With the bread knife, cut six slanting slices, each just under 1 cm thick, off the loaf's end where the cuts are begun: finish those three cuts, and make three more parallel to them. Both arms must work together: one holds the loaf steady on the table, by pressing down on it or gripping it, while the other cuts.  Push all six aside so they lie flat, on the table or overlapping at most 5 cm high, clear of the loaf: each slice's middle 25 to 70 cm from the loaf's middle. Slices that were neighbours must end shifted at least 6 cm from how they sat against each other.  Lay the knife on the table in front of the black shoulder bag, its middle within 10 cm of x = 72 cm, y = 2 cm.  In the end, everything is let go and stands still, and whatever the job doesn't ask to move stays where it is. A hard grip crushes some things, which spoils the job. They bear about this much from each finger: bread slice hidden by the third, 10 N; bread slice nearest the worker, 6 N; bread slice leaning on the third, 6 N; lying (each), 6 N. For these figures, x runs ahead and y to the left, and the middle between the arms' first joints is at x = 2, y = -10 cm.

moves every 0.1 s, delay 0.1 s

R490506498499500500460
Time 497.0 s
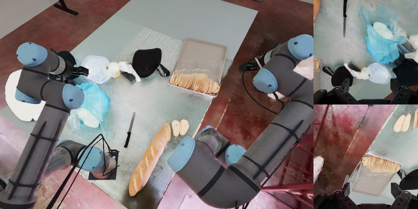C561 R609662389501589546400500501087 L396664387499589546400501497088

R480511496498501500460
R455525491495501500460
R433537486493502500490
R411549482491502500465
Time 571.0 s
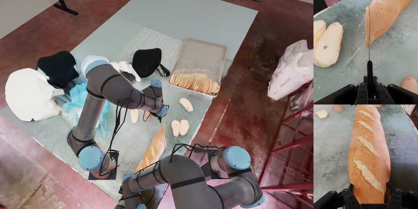C561 R460794266519581555587511453066 L498795385507592461402500482013

L499501512
L504501505
L508501497
L510497490
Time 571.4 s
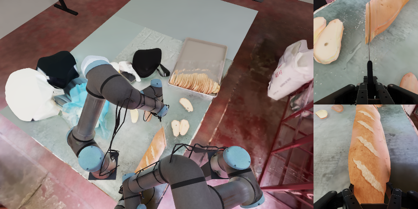C561 R460794266519581555587511453066 L498795387507593464402500482013

L512493486
L510486488
L510480491
L511480494
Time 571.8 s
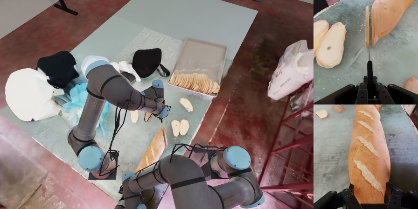C561 R460794266519581555587511453066 L501794385506593464402500482013

L512481495
L516485495
L519488496
L519488494
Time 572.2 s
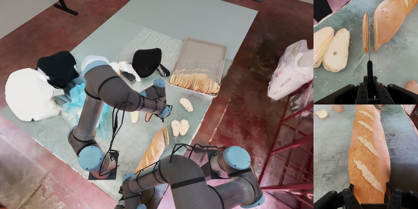C561 R460794266519581555587511453066 L504789383506593464402500482013

L517486492
L513481489
L510476486
L506477486
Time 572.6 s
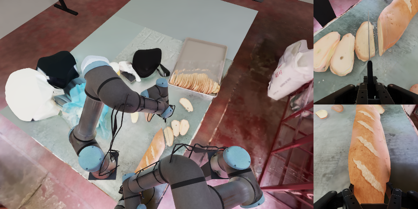C561 R460794266519581555587511453066 L508786382506593464402500482013

L503480487
L501486490
L500492494
L500496496
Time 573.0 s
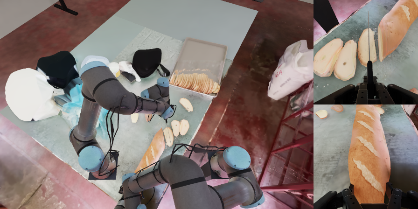C561 R460794266519581555587511453066 L509781379507593464402500482013

L499498498
hold
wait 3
L503502488499502500490
L506505477499503500490
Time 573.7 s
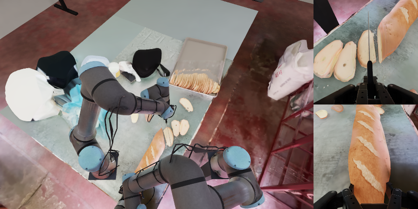C561 R460794266519581555587511453066 L509780378506593464402500482013

L514509452498507501490
L521513431497510501490
L525516412497512502490
L528518400496514502490
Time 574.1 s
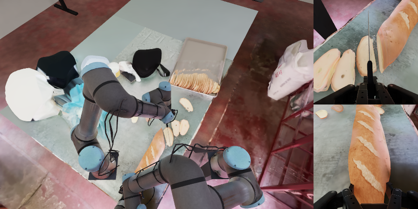C561 R460794266519581555587511453066 L511782368504592462401499487013

L525519397497512502490
L522519397498509501490
L516521409498506501490
L510524421499503501490
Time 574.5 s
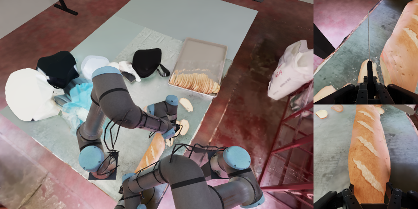C561 R460794266519581555587511453066 L516786344498591460400497497013

L505526443
L502527462
L500523478
L500518488
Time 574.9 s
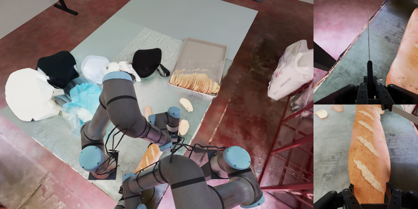C561 R460794266519581555587511453066 L518792328497591459400496499013

L499512501
L498507510
L495504526
L494502540
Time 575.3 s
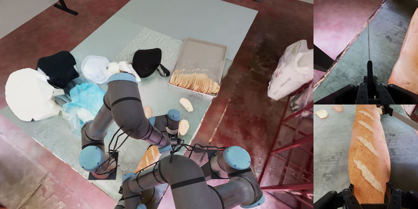C561 R460794266519581555587511453066 L517795327497591459400496499013

L492502551
L491501558
L490501562
L490501564
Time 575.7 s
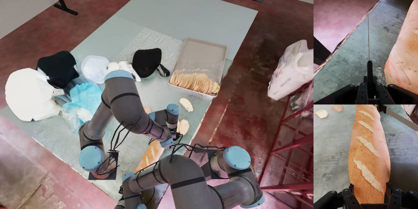C561 R460794266519581555587511453066 L516795338497591459400496499013

L490502565
L489502565
L489502565
L500500500
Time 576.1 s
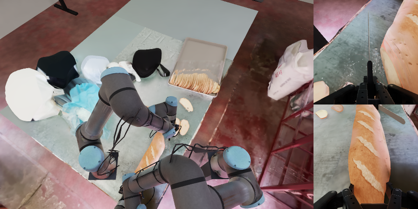C561 R460794266519581555587511453066 L515795350497591459400496499013

L500500500
L501500487
L502500487
L501500492
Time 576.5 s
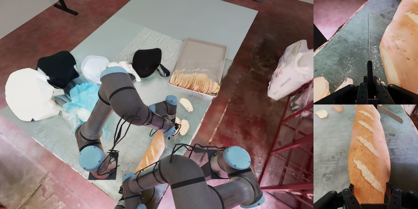C561 R460794266519581555587511453066 L515795351497591459400496499013

L501500496
hold
hold
hold
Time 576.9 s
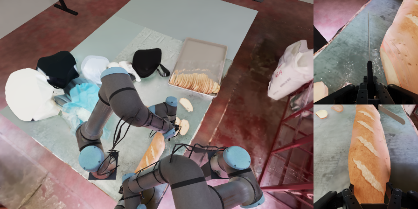C561 R460794266519581555587511453066 L515795349497591459400496499013

L500500502
L500500502
L500497502
L500495502
L500486501
L500478501
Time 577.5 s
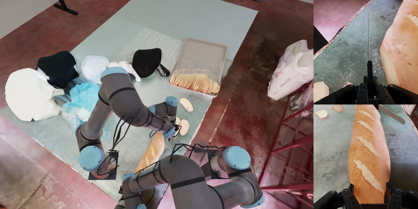C561 R460794266519581555587511453066 L515794350497591459400496499013

L499468503
L498462506
L496464519501497499490
L493469532501495499490
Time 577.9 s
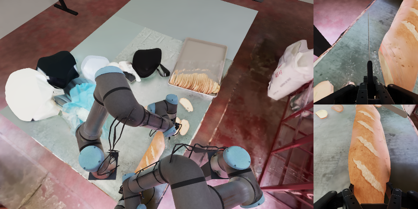C561 R460794266519581555587511453066 L515788350497591459400496499013

L490476547502492498490
L488483558502490498490
L486487564503489498490
L485490567503488498490
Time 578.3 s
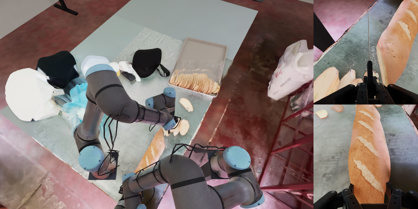C561 R460794266519581555587511453066 L513781360501592460400498493013

L487493559503490499490
L488496549502492499490
L491498533501494499490
L494500520500497500490
